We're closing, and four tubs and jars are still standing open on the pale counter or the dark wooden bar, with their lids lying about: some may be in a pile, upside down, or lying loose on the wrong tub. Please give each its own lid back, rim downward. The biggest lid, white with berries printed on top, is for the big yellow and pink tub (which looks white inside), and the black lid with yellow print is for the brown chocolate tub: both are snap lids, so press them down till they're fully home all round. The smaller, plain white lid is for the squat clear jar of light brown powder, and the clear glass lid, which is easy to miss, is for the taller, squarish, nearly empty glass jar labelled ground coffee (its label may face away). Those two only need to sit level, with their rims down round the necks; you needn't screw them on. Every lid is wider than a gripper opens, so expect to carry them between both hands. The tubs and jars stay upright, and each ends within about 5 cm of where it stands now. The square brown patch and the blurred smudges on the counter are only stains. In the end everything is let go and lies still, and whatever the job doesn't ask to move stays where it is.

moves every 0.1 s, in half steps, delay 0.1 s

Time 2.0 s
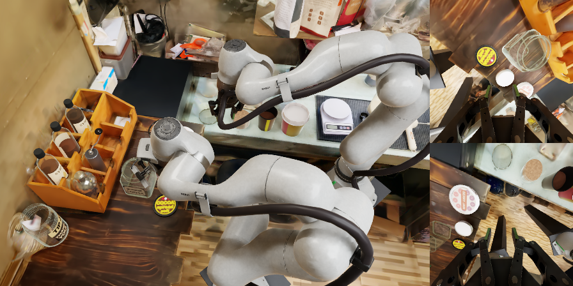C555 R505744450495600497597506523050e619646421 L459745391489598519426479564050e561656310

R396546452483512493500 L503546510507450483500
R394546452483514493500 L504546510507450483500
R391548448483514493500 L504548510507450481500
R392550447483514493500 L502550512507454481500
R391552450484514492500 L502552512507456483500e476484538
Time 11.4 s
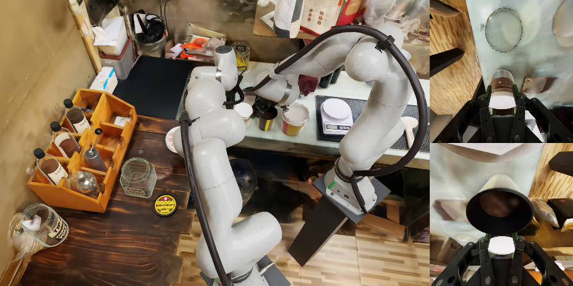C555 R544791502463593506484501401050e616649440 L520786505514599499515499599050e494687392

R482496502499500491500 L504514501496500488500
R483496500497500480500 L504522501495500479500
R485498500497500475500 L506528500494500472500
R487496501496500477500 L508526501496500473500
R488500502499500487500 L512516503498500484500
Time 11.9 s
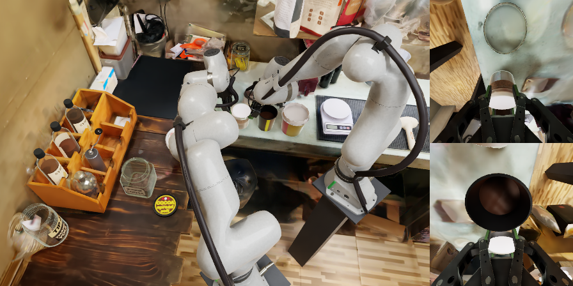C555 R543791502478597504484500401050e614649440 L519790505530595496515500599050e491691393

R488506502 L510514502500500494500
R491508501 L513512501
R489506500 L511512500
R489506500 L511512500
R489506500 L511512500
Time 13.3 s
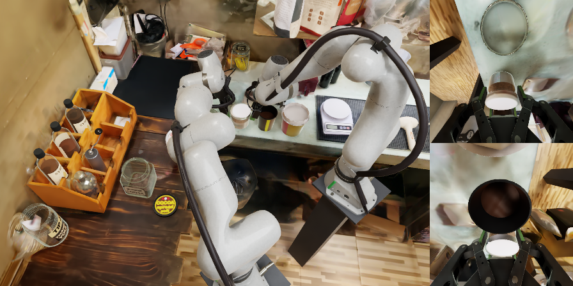C555 R545791502480598504484501401075e615648439 L517790506532595496515499599075e489693392

R490458492500494500500 L488460491500494500500
R468434487498484499500 L474438468499482502500
R453422483498474499500 L463426453497472501500
R426422475498458499500 L449428428499458502500
R414434472497448501500 L442438419500450500500
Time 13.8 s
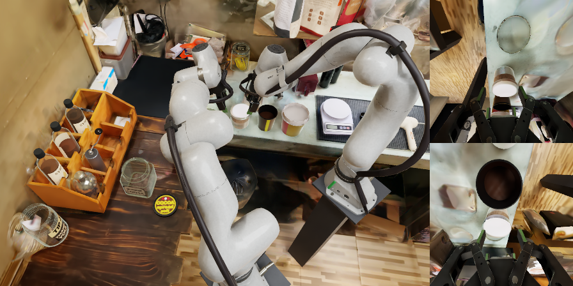C555 R535773498479598500505501400075e619646434 L510773499532595501494501600075e487678382

R406454471497446501500 L440456412499446502500
R407462474496446500500 L441464414499444502500e535404406
R409478475496446500500 L447478421499446502500e549420418
R411488475497446501500 L447490421499446502500
R414500477497446501500 L444502424499446502500
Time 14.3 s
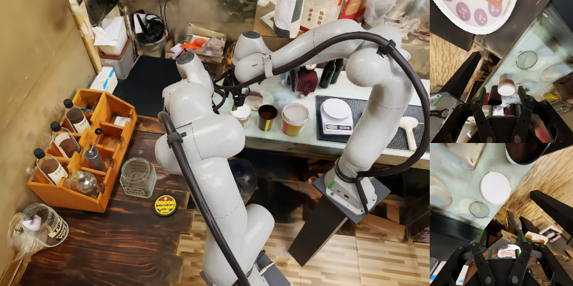C555 R511764490481597488553500415075e611650437 L496764477526595514447502585075e494656359

R413502474497446501500 L441504425499444502500
R413500476498446499500 L444502424499444504500
R413502476498446499500 L446500425499446504500
R411504475497446501500 L444500424499446502500
R408502477497446501500 L443504421499446502500
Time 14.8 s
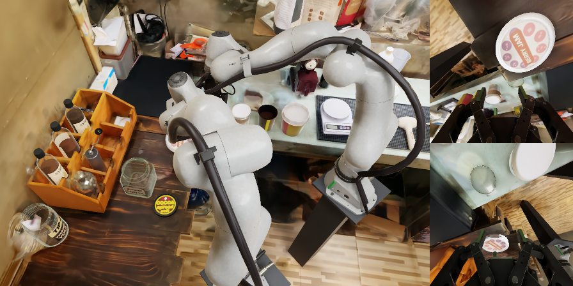C555 R489764483489597479588500452075e596661445 L482764458515596524412502547075e508646345

R406502476498446499500 L440504418499446504500
R403502473496446499500 L442502419499446504500
R410514477496450500500 L444512424499450502500
R417524482497456501500 L446524429499456502500
R441536487500470500500 L463538453499470502500
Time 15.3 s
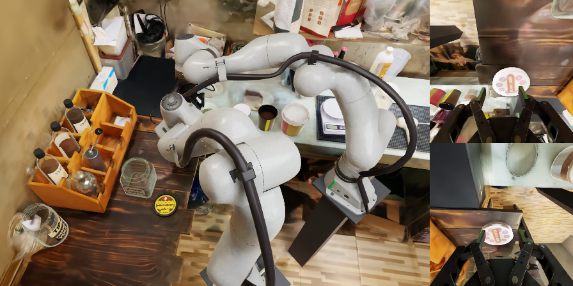C555 R467767477499597474600500497075e579679451 L467766438501597526400501502075e519643337

R459540488500482500500 L475542471499482502500
R485524500498492499500 L490526492500492500500
R496506505 L493510497
R501496503 L496498500
hold
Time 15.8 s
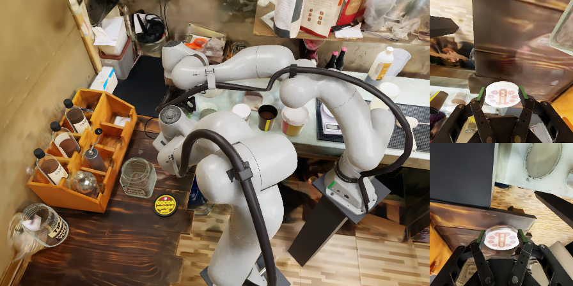C555 R462772475502597474600499505075e572691452 L464772434499597526400500494075e517643338

hold
hold
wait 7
R501520498499500502475 L499518502499500502475
R500538496501500503475 L497538501499500502475
R500544494502500501477 L499546504502500501478
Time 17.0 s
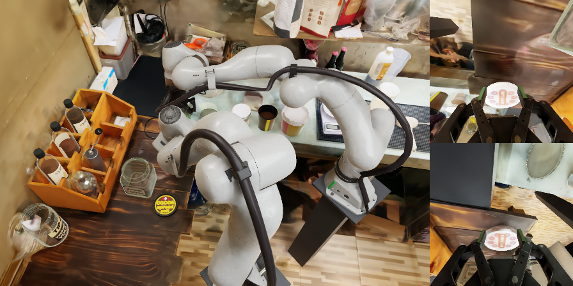C555 R462776475501597474600500505064e572691452 L464775434499597525400500494062e515644339

R500532494500500500487 L499538504502500501488
R500516496500500500495 L500518504
R499514497 L500510504
R500504494 L499502508
R500500489 L499500513
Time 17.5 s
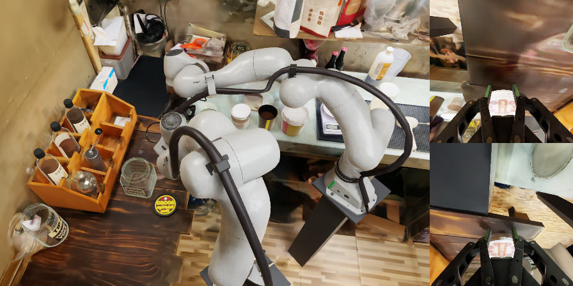C555 R462781474501597474600500505050e572691452 L464781435498597526400500495049e508645342

R501498481 L499500519
R501500475 L499500523
R502500484 L500500515
R502500490 L500498511
R501500487 L501496509
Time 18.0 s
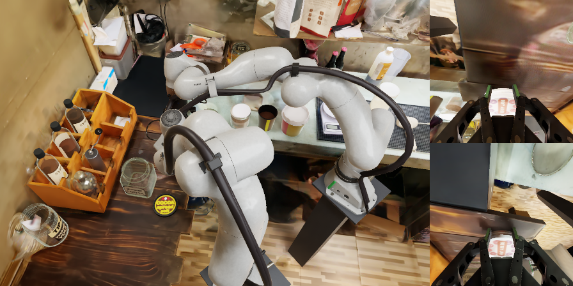C555 R462781472501597475600501505050e573688451 L463781438499597525400500495050e506646343

R501500487 L501496509
R501500487 L501496509
R501500487 L501496509
R501500487 L501496509
R501500487 L501496509
R506482496499502497500 L503480519502502501500
R511466504499506497500 L506462528502504501500
R526444526496516499500 L510442551502514501500
R538440539496524499500 L514434568503524499500
R554456560496534500500 L517450593501534498500
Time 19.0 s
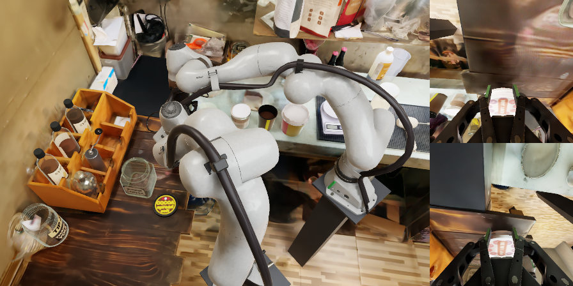C555 R467772479499597475600500495050e577683452 L464772445500597525400499505050e505646344

R558472570498542499500 L516466605501542498500
R559488573497546501500 L515484614501546498500
R559488568497546501500 L519486611501546498500
R563490557499546502500 L526486603500546500500
R568490551499546502500 L536486598501546498500
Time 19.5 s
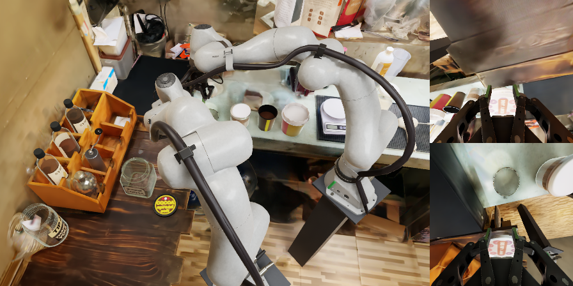C555 R484767501489597477589500455050e590670454 L468767470511597523411499545050e493652353

R583494529499546502500 L555490580501546498500
R594496512497546503500 L569492564498546499500
R606498493499546504500 L587494545500544500500
R608498482499544504500 L593494537500542500500e513514533
R606498475499542504500 L599496528500540500500e518512531
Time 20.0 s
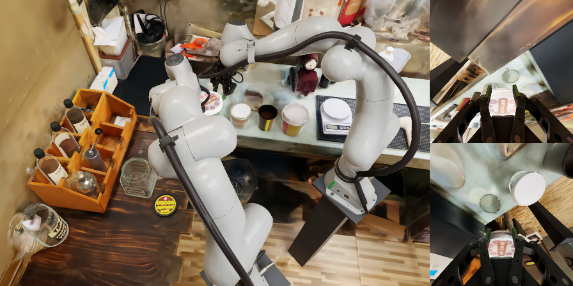C555 R513766505479596484560499420050e608654445 L486766485519597515440499580050e487661364

R606498475499542504500 L603496528498540499500
R606498477500540504500 L607494529498540499500
R604498477500538504500 L608498526498538499500
R605500479500532506500 L617496520499530502500
R605498484498526506500 L621496516499524502500
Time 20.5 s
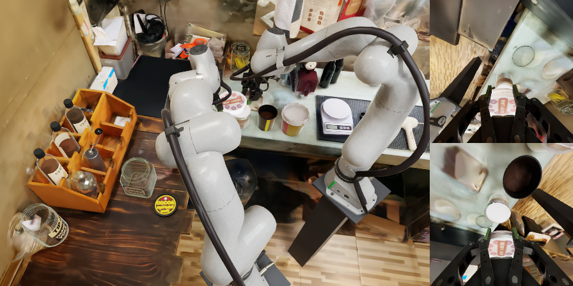C555 R541767501474596490533500406050e624645431 L509765490521598508467500594050e491664371

R605498485500518506500 L624496513499518504500
R604498487500516506500 L625496511499516504500e547506527
R606498488499514508500 L628496508499514504500e552506527
R606498488499514508500 L627496505499512504500
R603496489499514508500 L627496505499512504500
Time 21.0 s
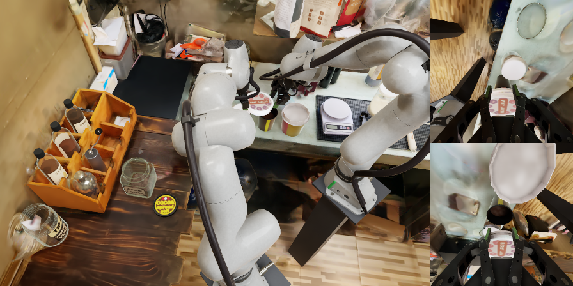C555 R571768498468595494518500402050e640642416 L538765492517598504481499598050e501666378

R603496489499514508500 L626500507499512504500
R607498491499512508500 L629502506499512504500
R606500493500510506500 L629504506499512504500
R595508494500508506500 L619510504499508504500
R584514499500506506500 L608516504499506502500
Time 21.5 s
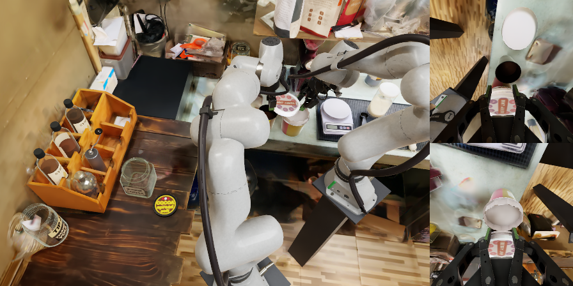C555 R601770496464593497508500400050e650644404 L567766493513599501492500600050e511671385

R558516499500504506500 L585518503
R540512501 L566514502500502500500e544520515
R510502502 L536504501e530508505
R499498502 L523496501
R489496500 L514494497
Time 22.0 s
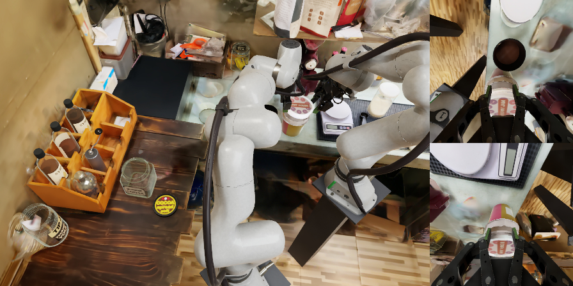C555 R612773496462592499506501400050e651645402 L578769494511599501494500600050e519676389

R490496498 L514496497
R490498498 L516496498
R490496498 L516496498
R490496498 L516496498
R490496498 L516496498
R496510499 L524508494
R505522498 L531518493
R503530499 L530528495
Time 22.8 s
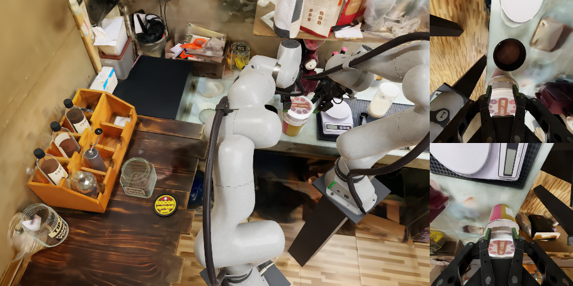C555 R613776495462592498506500400050e651644403 L579771494511599501494500600050e519676389

R495526502 L520528499
R484512502 L512514498
R487504501 L512504498
R482496502 L508496497
R478496500 L503496497
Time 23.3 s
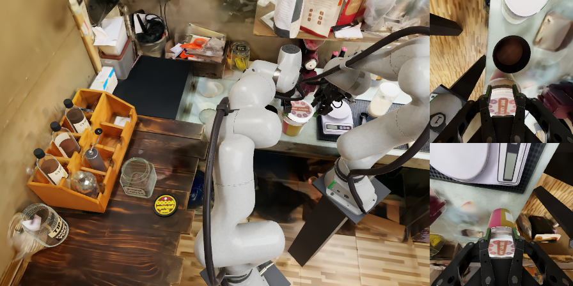C555 R613779495462592498506500400050e650643408 L579775494511599501494500600050e519677390

R477496499 L501496496
R478498500 L504498495
R483498500498500493500 L509506495500500489500
R487498499499500487500 L510512496500500483500
R487496499499502480500 L512518496501502477500
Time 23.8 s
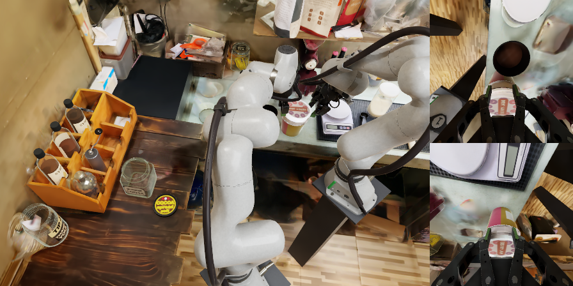C555 R610780495468595498506500400050e648643408 L576777494518598501494500600050e516677390

R489496500500502483500 L514518497503502477500
R491500501500500489500 L517514496501500486500
R492506499 L517510496500500494500
R496512500 L519508497
R493514502 L518510498
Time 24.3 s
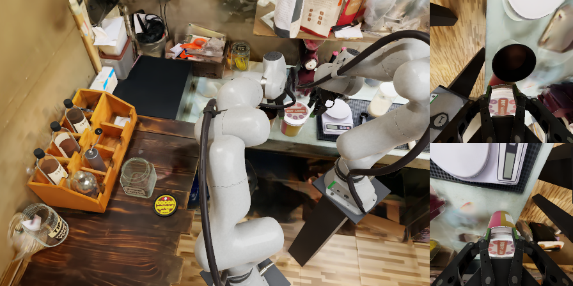C555 R610781495475597498506500400050e646643408 L576781493525597501494501600050e512678390

R499508504 L522506498
R506500502 L530500499
R510498502 L536498497
R513496501e492500493 L536500497
R511496500e492500493 L534500496
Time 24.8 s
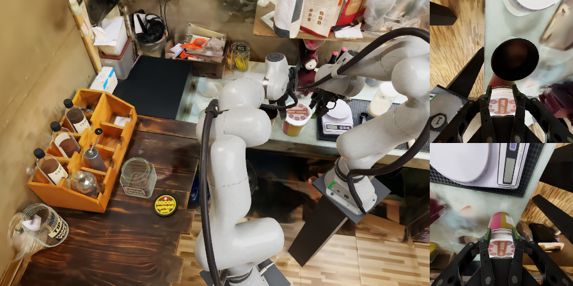C555 R613782495475597498506500400050e645643410 L579782494525597501494500600050e513679391

R511496500 L534500496
R508496501 L533498498
R508496501 L534498496
R504496500 L527500496
R497496501 L521500495
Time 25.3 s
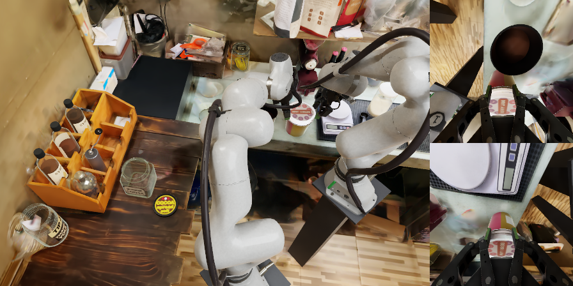C555 R617782495475597498506500400050e645643409 L583782494525597501494500600050e514680392

R491496501 L517500496
R491496501 L517498496
R491496501 L517498496
R491496501 L516498498
R491496501 L517498496
R491496501 L517498496
R506496502 L501498496
R521496502 L489498496
R525486503 L485488494
R518476503 L484476496
R499464502500500504500 L502462494
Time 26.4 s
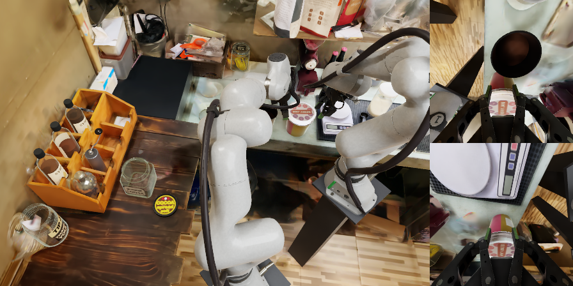C555 R621780496474597498506500400050e646643406 L580780494526597501494500600050e514679391

R494462500499502508500 L509460495
R475478499498502510500 L526480500
R458498498500500511500 L535502503
R467516502500500506500 L532520502
R490520503 L511520504
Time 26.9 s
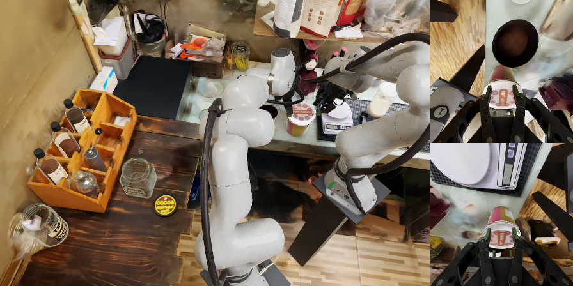C555 R614777495468595498506500400050e647644403 L586777494526597501494501600050e515678391

R504518501 L496520499
R501520498 L499530497
R500522496 L502532494
R501516498 L502528494
R500514496 L502528494
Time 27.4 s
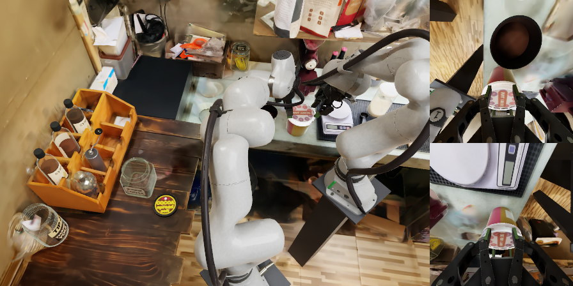C555 R615780495467594499505500400050e647643406 L585779494526597501494500600050e515680392

R500514496 L502526494
R500512496 L502526494
R500512496 L502526494
R500512496 L502526494
R500512496 L502526494
R500512496 L502526494
R500512496 L502526494
R498504499500500500525 L503512497500500500525
R497494503500500500525 L503498497500500500525
R491476496498498499523 L497480490499500502522
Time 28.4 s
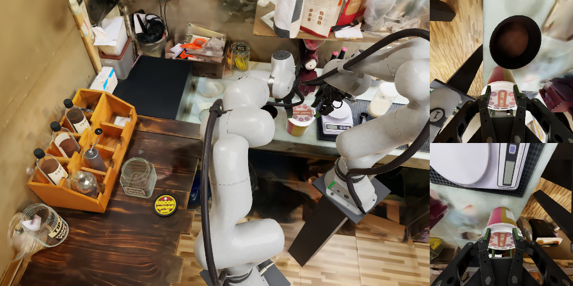C555 R615779495467595499506501400065e648644403 L585779494526597502494500600066e514677389

R484458492498498499514 L491462484499498502513
R461446474500494500506 L465444463500494500500
R443450458501492498500 L446448442500490500500
R418470442501490498500 L421470422500486500500
R405482435501486498500 L416484413500486500500
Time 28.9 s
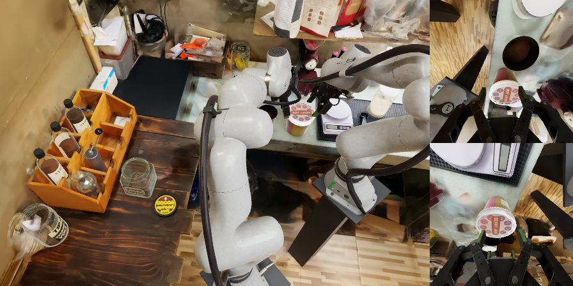C555 R604769487469595497513501401075e650647393 L574769485525597503487500599075e511667380

R396496431501486498500 L414496408500486500500
R397496434501486498500 L412496412500484500500e509430402
R399496434501486498500 L415496410499484502500e524436400
R399496434501486498500e502498505 L415496410502484501500
R397494434503486499500e491494512 L412498412502484501500
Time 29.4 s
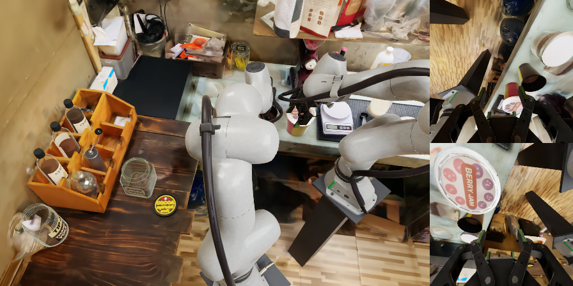C555 R578769469472596493527501404075e654649389 L551768463523597506473501596075e513651357

R397496434501486498500 L410498413502486501500
R397498434500486500500 L414496412499486502500
R395498433500486500500 L414496412499484502500
R395498433501486498500 L412498412499484502500
R397496434499486497500 L409496415500484500500
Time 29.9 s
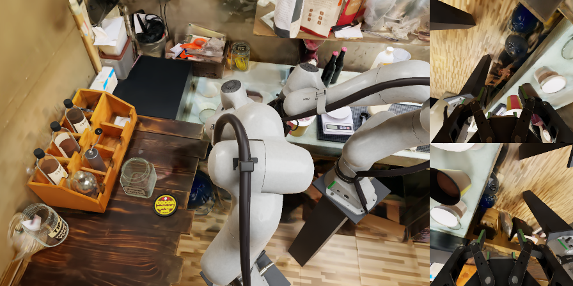C555 R553768452475596491541503409075e649646396 L527768441521597509459501591075e527644335

R395496435499486497500 L412496413500484500500
R397496435501486498500 L412496413500484500500
R395498433501486498500 L412498413501484503500
R398496432501486498500 L412498413501486503500
R398498436499484497500 L411498415499486502500
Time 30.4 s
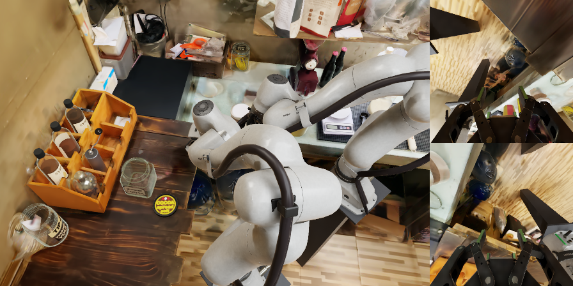C555 R527768434478597489554502416075e634643406 L503767419518598512446500584075e539645321

R397496435501484498500 L412498413498484499500
R397498435501486498500 L409496415500484500500
R397498435501486496500 L412496413499486502500
R397498434501486496500 L412498413499486502500
R398496438500486496500 L411498415499484502500
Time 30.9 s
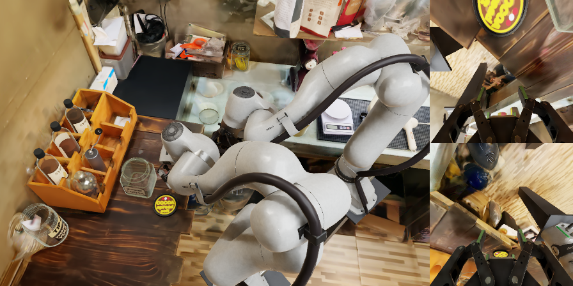C555 R502767416482597487566502425075e615646419 L479767398516598513434500575075e544647315

R399496434500486496500 L409498415499484502500
R399496434501486496500 L411496415499486502500
R396500437501486496500 L413498416499486502500
R398502438501486496500 L411500415500486500500
R405514445501488496500 L419514427498488499500
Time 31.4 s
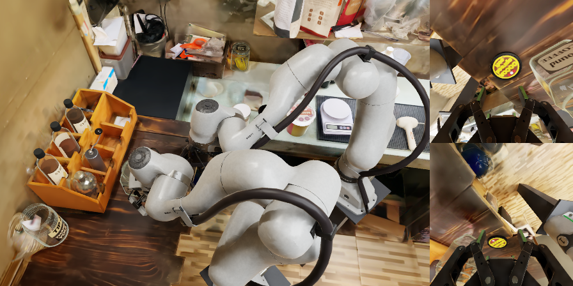C555 R476767398486598484577501436075e594657430 L456766375512598515424499565075e541646318

R418524452503490497500 L426524436498488499500
R443534469503494497500 L452536459499492502500
R462536483501498498500 L468538472
R484520496 L489522489
R494506500 L497506497
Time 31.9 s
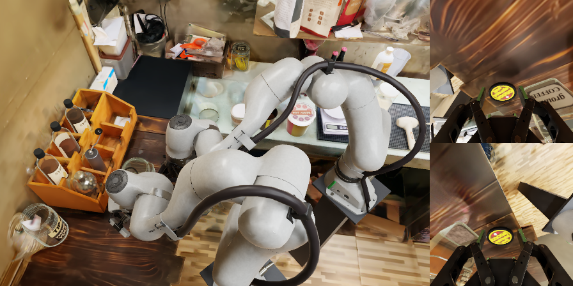C555 R464774390489598484580500440075e579668430 L444774365511598515420500560075e531643322

R497498501 L501496503
hold
hold
hold
hold
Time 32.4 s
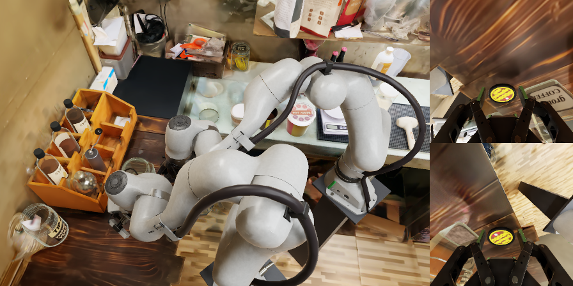C555 R463774390488598485580500440075e579669430 L444774365511598516420499560075e530643322

hold
hold
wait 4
R497518501506500496475 L500520500495498502475
R495536502512500492475 L499540502489498506475
R491538496509500495477 L501542503491498505478
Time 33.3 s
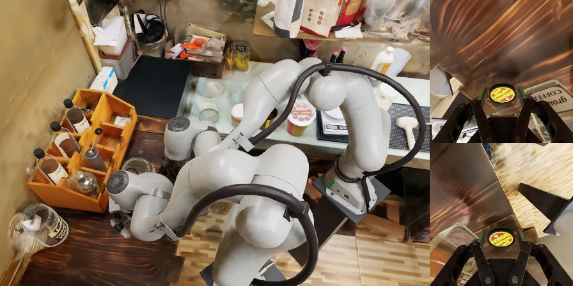C555 R463778391492599489580500440063e577670429 L445777365509599512420500560062e529643323

R491524494503500499487 L500528504497500503488
R496510500 L500512504
R497508497 L502512507
R495508496 L500512504
R496506499 L499510502
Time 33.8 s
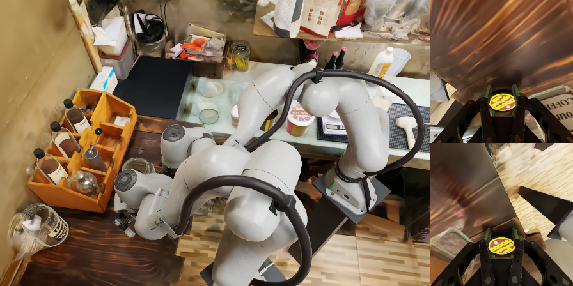C555 R462782389493599490580500440051e574674427 L445781367508599511420500560049e525642325

R497506501 L497508501
R500508500 L497508501
R500508500 L497508501
R500508500e499498491 L498508499
R500508500e499498491 L498508499
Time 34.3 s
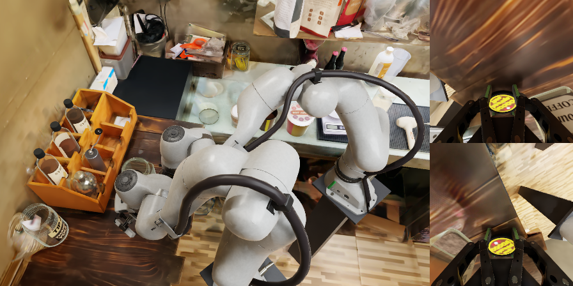C555 R462782390492599490580500440051e574674427 L445782367508599511420500560050e524642325

R500508500 L498508499
R500508500 L498508499
R500508500 L498508499
R500508500 L498508499
R500508500 L498508499
R501504498 L499504502
R499502497 L501502503
R498502495 L502502505
R496502494 L504502506
R494502493 L504502506
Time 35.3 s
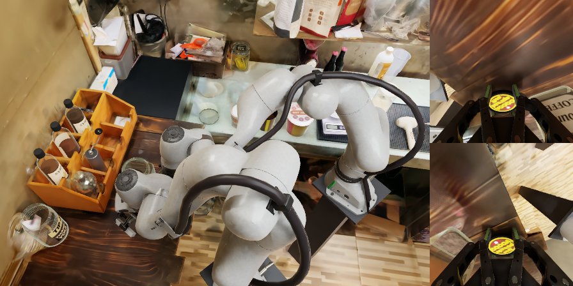C555 R461782389492599490580500440051e574674426 L446782367508599511420500560049e525642325

R494502493 L506502507
R495502491 L507502509
R492502488 L508502512
R492500488 L508500512
R492500488 L509498510
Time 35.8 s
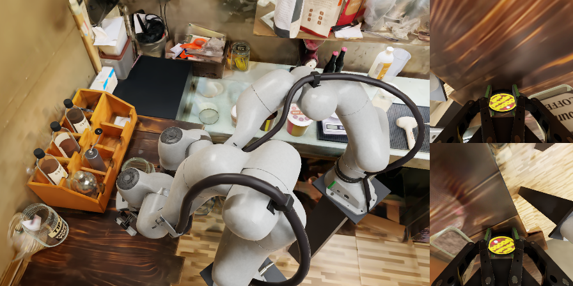C555 R461782389493599491580500440051e574674425 L446782368507599511420499559050e527643325

R496482488493500506500 L515480512
R501466487490500509500 L519462512
R512434496484500513500e546448509 L530432523
R522416504481502514500e560436511 L539416531496502499500
R534412535484504513500 L549416562496504499500
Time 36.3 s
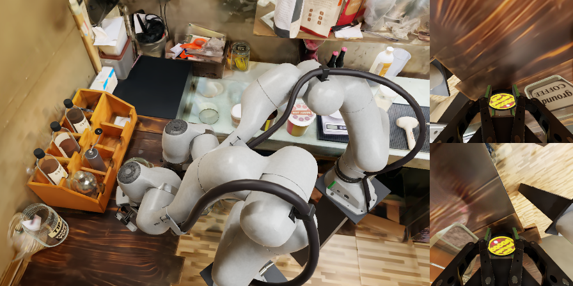C555 R464772391488598484579500439051e580668427 L449769371506599510420499560050e535644322

R539422559487506510500 L556426587496506499500
R538448584491508507500 L552456613500510496500
R536466589493510508500 L547474622500512496500
R529488595495514507500 L540498628500516496500
R526496598495516507500 L534506632499516497500
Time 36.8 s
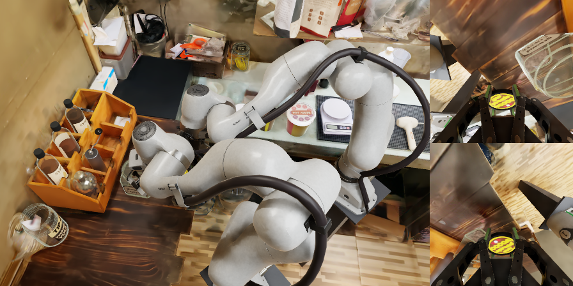C555 R475761415483596480574499432051e596655432 L458757396506600508426499567050e539645322

R519502598495516507500 L532512631500516496500
R517504597497516507500 L530514630499518497500
R519504598497518507500 L530516630499518497500
R519504598497518507500 L533516629499516497500
R517504599497516507500 L532514631501516496500
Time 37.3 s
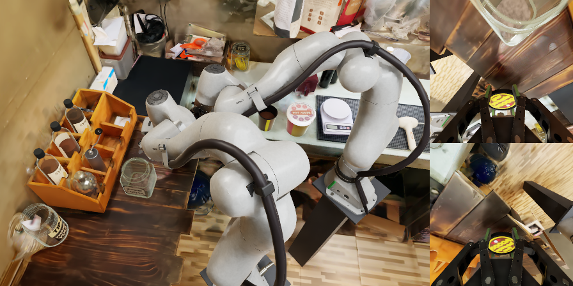C555 R483764444478596481562499422051e603652436 L464760428507600507437499578050e519644335

R517504599498516506500 L530514630499518497500
R515506598498516506500 L531516628499518497500
R514506600500516506500 L533516629498516499500
R514508600500516506500e500504515 L534516627499516497500
R517506599498518506500e498506516 L535514628499518497500
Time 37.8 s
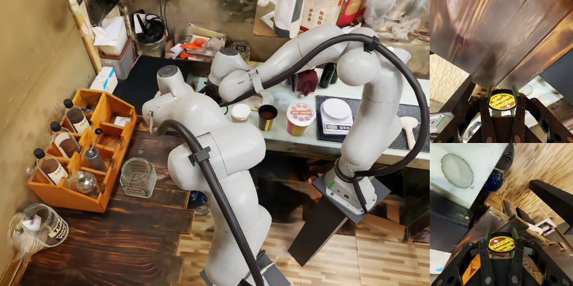C555 R491767472474595485549500413051e606652441 L470764460508600506450499586050e499651351

R528506593498520506500 L546514623499520497500
R537506590500520506500 L556514619498520499500
R567506563499522508500 L588514593498522499500
R591502542499526508500 L609510573496526499500
R607498517501526509500 L628510546499526497500
